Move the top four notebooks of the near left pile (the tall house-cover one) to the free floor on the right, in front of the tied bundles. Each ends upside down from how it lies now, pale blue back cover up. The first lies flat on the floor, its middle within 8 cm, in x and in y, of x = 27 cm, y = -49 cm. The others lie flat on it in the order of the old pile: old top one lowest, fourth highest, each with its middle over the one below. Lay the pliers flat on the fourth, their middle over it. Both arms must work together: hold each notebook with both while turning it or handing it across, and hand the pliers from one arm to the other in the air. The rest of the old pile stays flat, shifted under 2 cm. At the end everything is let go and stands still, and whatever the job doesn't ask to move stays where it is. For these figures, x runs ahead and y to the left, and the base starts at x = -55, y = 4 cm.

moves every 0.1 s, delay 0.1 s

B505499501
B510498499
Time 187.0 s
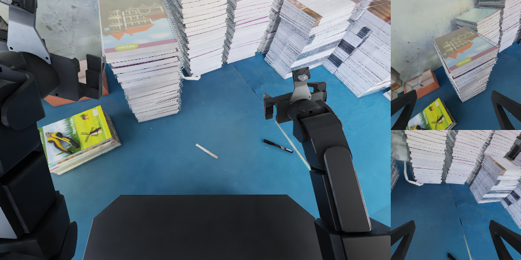C560 R566593335499535594595470512099e590604221 L448551318500536593596528490099e420599236

B515497498
B518496497
B520495497
B520495497
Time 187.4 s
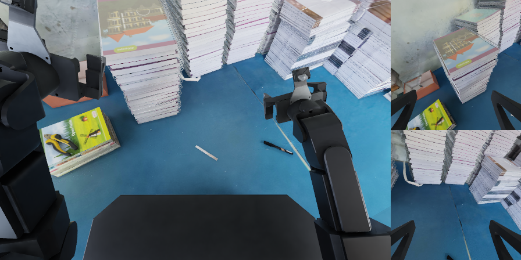C560 R561594336499535594595470512099e585604222 L443551320500536593595528489099e415599238

B520495497
B520495497
B520495497
B521495497
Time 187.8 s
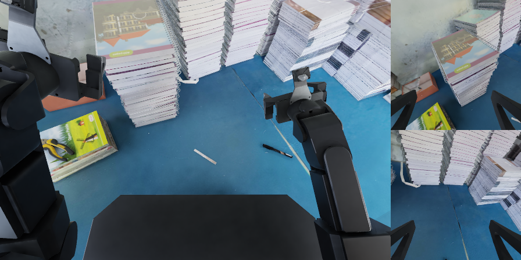C561 R565592334500535594595470512099e588602220 L447549318501536593595528489099e419597237

B521495497
B521496497
B520496497
B520496496
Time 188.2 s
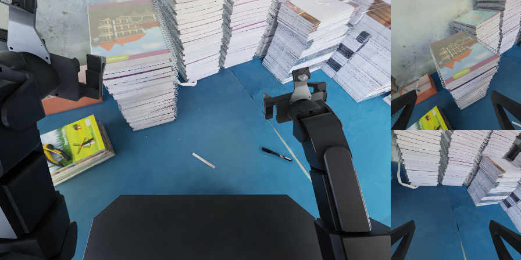C561 R563594337498535594595470513099e588604223 L445552320499536593596528490099e418599238

B520495496
B520495497
B520495497
B520495497
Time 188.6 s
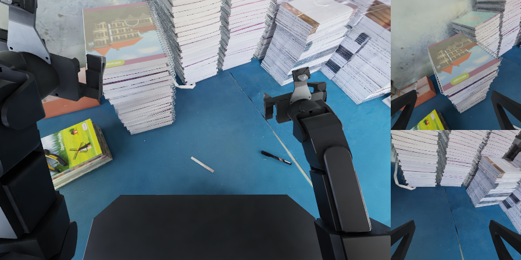C560 R565595338499535594595470512099e588605224 L447552322500536593595528489099e418600240

B520495497
B520495497
B521495496
B521495496
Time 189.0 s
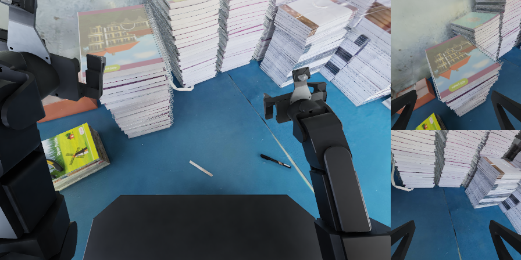C560 R560595339499535594595470512099e583606225 L442553323500536593596528489099e414601241

B521495497
B520495497
B520495497
B520495497
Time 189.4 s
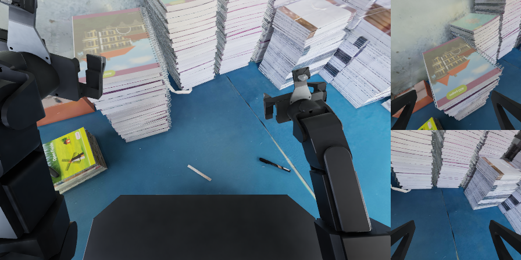C561 R562596339498535594595470513099e587606224 L445553321499536593596528490099e417601238

B520495497
B520496497
B520496497
B520496496
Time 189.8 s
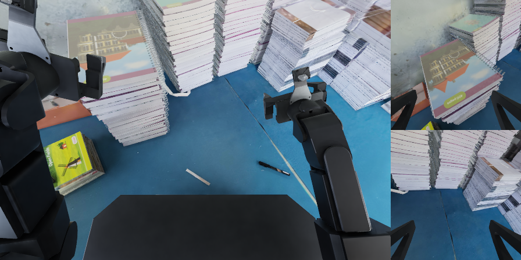C561 R560595336500535594595470511099e583605221 L442552320501536593595528489099e413600239

B521495496
B521495497
B521495497
B521495497
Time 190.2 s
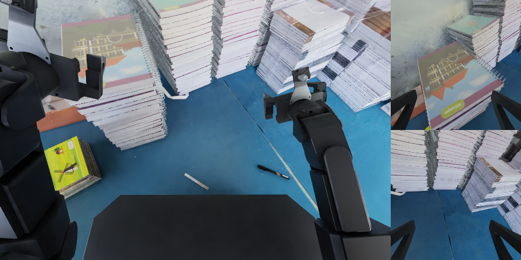C561 R563594340499535594595470513099e587604225 L445552323500536593596528490099e417599240

B520495497
B520495497
B520495497
B515496497
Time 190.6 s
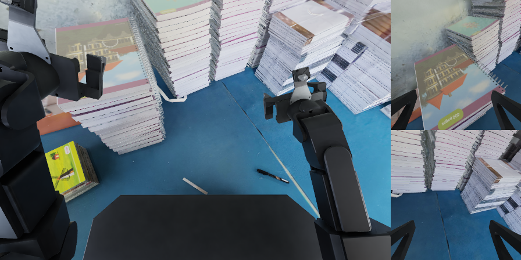C560 R565597340498535594595470513099e590607225 L448554322499536593596528490099e420602240

B511497498
B506498499
hold
hold
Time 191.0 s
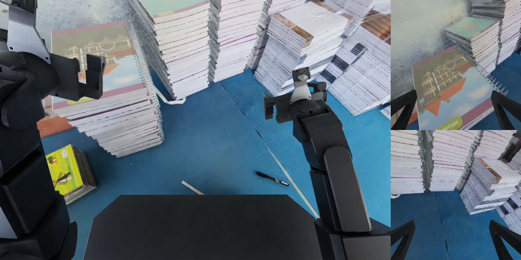C560 R563593337499535594595470512099e586604222 L445551321500536593595528489099e416598239

hold
R497495495499499507500 L493501510497498498500
R493491490498497514500 L487502520494496496500
R494485487499497516500 L482500528493495495500
R493485486498497517500 L480500529492494495500e486485528
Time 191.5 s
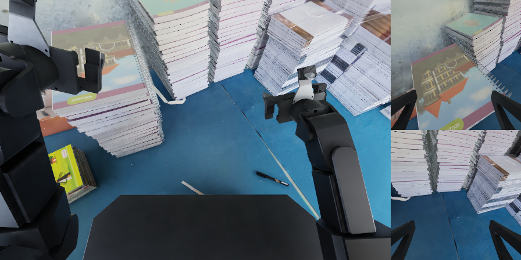C560 R561592335491537592597484516099e586604222 L443552325499540591597524490099e416597243

R493486486498498517500 L479502528492494496500e482483525
R494485486499498516500 L481503528492495498500
R493486485499498517500 L484505527491495496500
R494486486498498517500 L486504528492495496500e467469521
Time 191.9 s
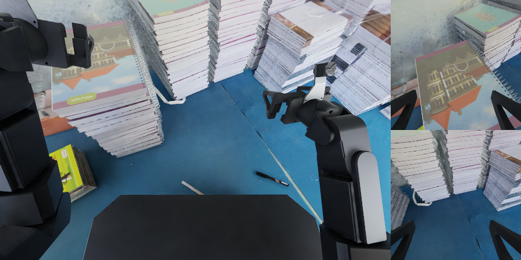C560 R557587330477537590597509521099e584604219 L435552335495550587599515497099e411591253

R493486486498498517500 L483504527491495499500
R494485487499498516500 L485506527491495498500
R494486486498497516500 L487507528491494498500
R494487486498498516500 L488509527491494497500e477464521
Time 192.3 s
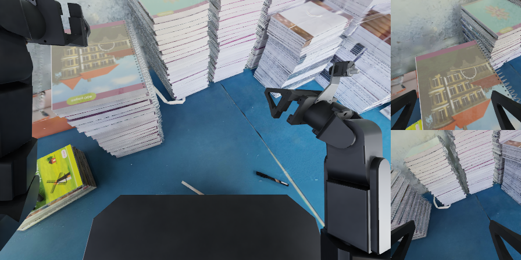C560 R554582325464533587591534524099e581605216 L430553345492559581600509503099e400579261

R494486486498498517500 L487508526491493499500
R492487485498497518500 L487508526491492499500
R495487486498498516500 L492510527491492497500e492468524
R494487486498498516500 L491511527491492497500
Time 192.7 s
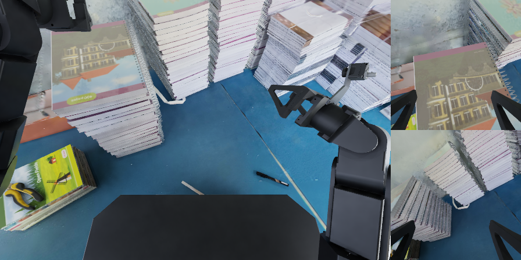C560 R551577321453525584578557527099e577606213 L427556355489568572599504512099e395568269

R493486486498498517500 L488510526491491499500
R493487486498498517500 L492513526490490496500e501471525
R497492491499499509500 L496512525491493498500
R500497496 L493508521493493499500
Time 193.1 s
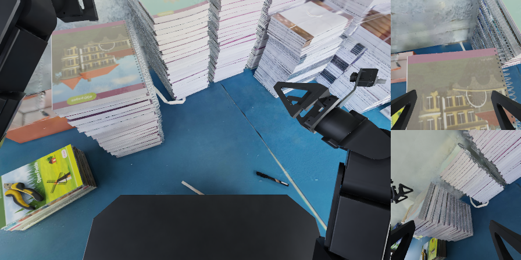C560 R548573316445516582562574528099e572607211 L425560365485577562597501523099e394558278

R501499498 L496509517494493498500e505482516
R501499498 L502506511496497499500e501482512
R501499498 L500503509497498500500
R501499498 L498503509497497499500
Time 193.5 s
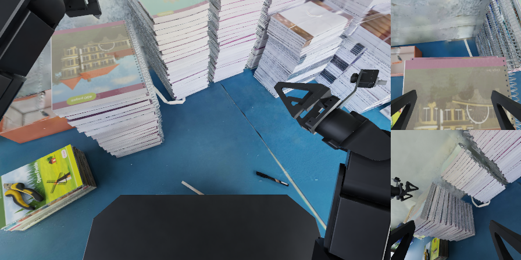C560 R548572316444516582561574527099e571607210 L423563370482581556595501530099e395551284

R501499498 L497503509497497499500
L503503509497498498500e500481510
L503504508497498498500e499477510
L495499509498497503500
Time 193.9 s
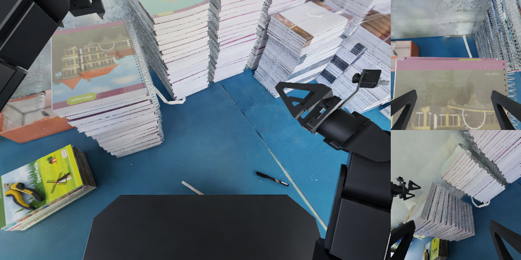C560 R548572315445516582561574527099e571607210 L425565373484584552595499532099e396548286

L490501506498496500500
L493502504
L498500502e498490502
L499499501e497490501
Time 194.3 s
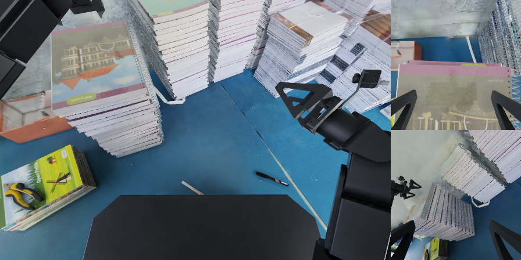C560 R548572315445516582561574527099e571607210 L423566375482584550594499535099e397545288

L496496501
L494497500
L496497500
L497498500
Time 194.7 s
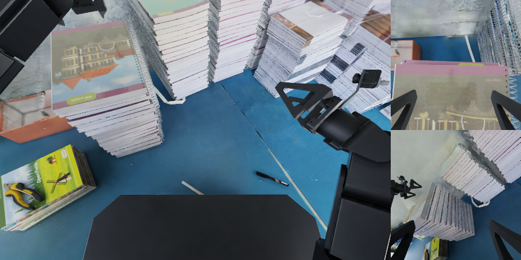C560 R548572315445516582561574527099e571607210 L423565375482584550594499535099e397543289

L498498500
hold
hold
hold
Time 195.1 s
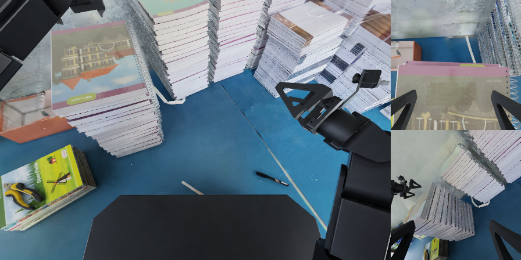C560 R548572315445516582561574527099e571607210 L423565375481584551594500535099e397542289

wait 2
L496505510496500499500
L492511520493500498500
L489514527492498497500
L496516527491499496500e518484520
L497516524492499496500e518482519
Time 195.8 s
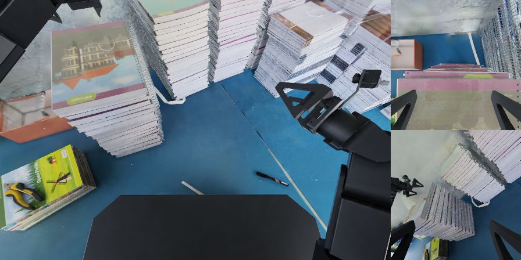C560 R548572315445516582561574527099e571607210 L419569382484589543594500534099e399539292

L490514521494499499500
L496521513495499498500
L501525507497499499500
L506525504
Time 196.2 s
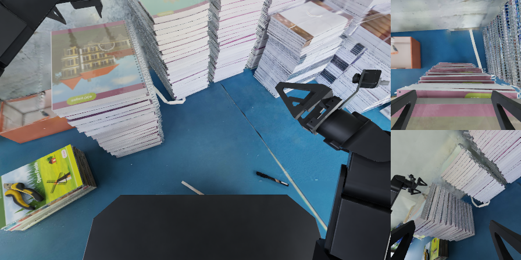C560 R548572315445516582561574527099e571607210 L415573390485592537594501535099e404535297

L507528502
L510527492497500498500e501508499
L513522484497500498500e495508494
L514514482498503501500
